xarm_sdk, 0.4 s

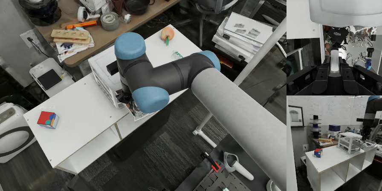R 538 -26 189, -1 0 -100, -6 -100 0, 16. Camera 270 155 844, 35 -29 -89, -64 -77 0
arm.set_servo_cartesian([537.9, -26.2, 188.5, -179.8, 0.4, -3.4])
arm.set_gripper_position(160)

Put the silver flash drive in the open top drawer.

arm.set_servo_cartesian([537.8, -26.6, 176.7, -179.8, 0.3, -3.3])
arm.set_gripper_position(2)
